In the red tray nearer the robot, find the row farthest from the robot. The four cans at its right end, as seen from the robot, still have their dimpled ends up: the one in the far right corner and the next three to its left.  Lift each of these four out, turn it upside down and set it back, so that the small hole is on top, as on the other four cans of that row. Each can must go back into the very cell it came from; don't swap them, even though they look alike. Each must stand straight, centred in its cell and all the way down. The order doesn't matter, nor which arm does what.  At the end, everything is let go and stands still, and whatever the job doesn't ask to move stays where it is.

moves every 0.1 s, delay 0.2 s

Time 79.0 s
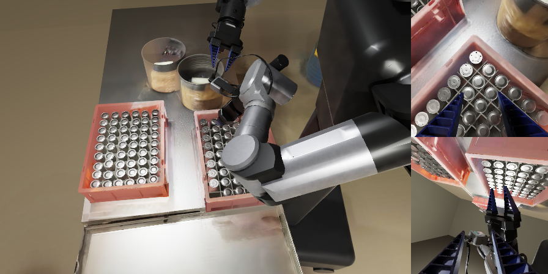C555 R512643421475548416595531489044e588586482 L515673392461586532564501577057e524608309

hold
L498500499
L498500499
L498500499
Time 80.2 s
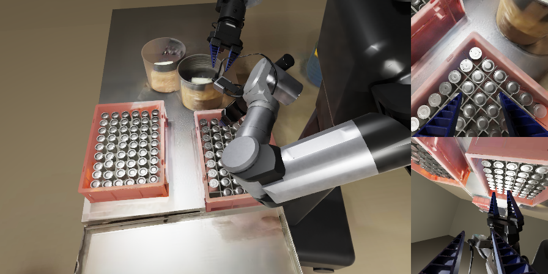C555 R512643421475548416595531489044e588586482 L515672391460586532564501577050e524608309

L484514511500498499500
L480517512
L478518513500497500500
L479519512500497500500
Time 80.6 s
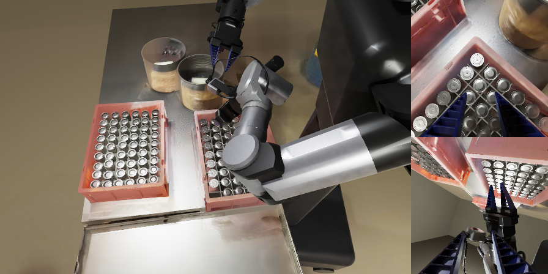C555 R512643421475548416595531489044e588586482 L510677395460586532563500578045e525608311

L481518513500498500500
L484516509
L489514508
L493513506
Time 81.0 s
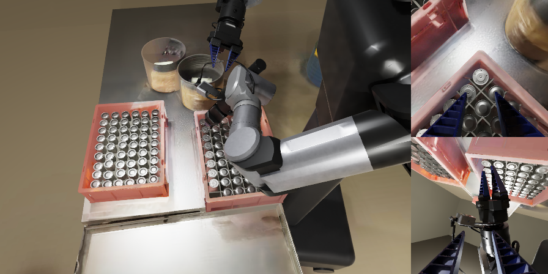C555 R512643421475548416595531489044e588586482 L502685399459586530560500580045e526609315

L496513505
L497512504
L497510503
L498508503
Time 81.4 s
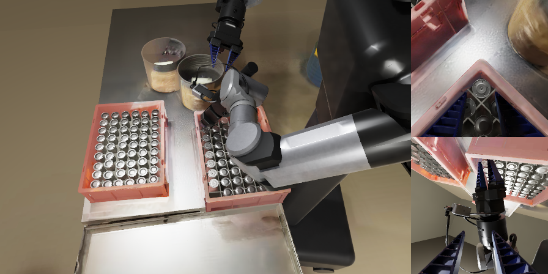C555 R512643421475548416595531489044e588586482 L499689401459586530560500580045e527610318

L500505502
L500504502500500499489
L499505502500500499489e498496505
L499505502500500500493e498495505
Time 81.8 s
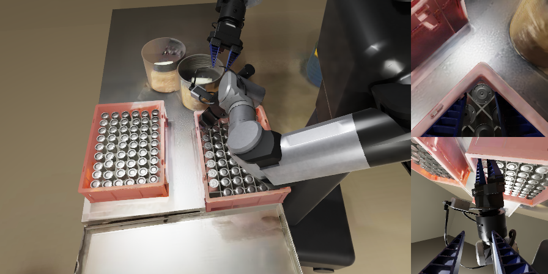C555 R512643421475548416595531489044e588586482 L498692402460586530560500580041e528610320

L499504502
L500505503
L500504503
L500502501
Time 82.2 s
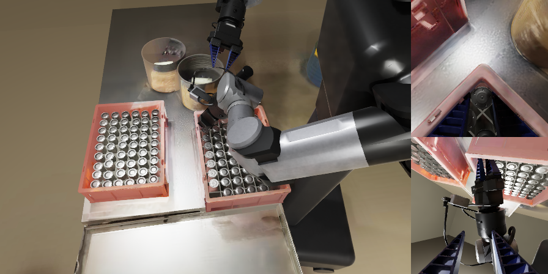C555 R512643421475548416595531489044e588586482 L497693403460586530560500580034e527610321

hold
hold
hold
L501500501500500500466
L500500501500500500466
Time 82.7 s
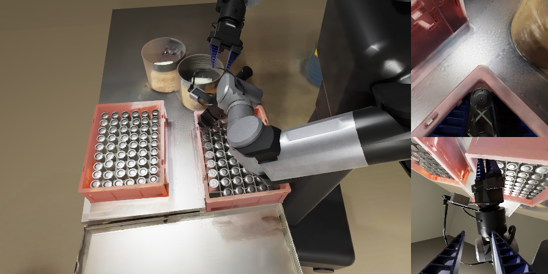C555 R512643421475548416595531489044e588586482 L497694403460586530560500580032e528610322

L501500500500500500470
L501500500500500500471
L501500500500500500471
L502498500
L503495500
L503496500
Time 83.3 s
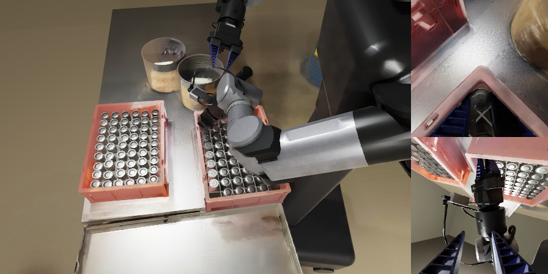C555 R512643421475548416595531489044e588586482 L497694403459586530560500580030e527610322

L503498501
L503501500
L502504500
L502504500
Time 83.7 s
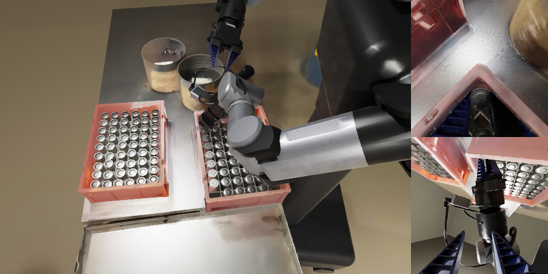C555 R512643421475548416595531489044e588586482 L498693403459586530560500580030e527610321

L502502501
L502500501e497496502
Le497496502
hold
